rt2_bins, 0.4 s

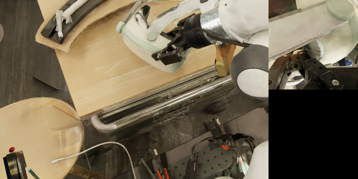R 434 29 115, 33 50 -80, -63 75 21, 70. Camera 149 226 798, 28 -12 -95, -39 -92 0

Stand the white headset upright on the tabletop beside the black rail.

0 128 112 113 128 128 126 171
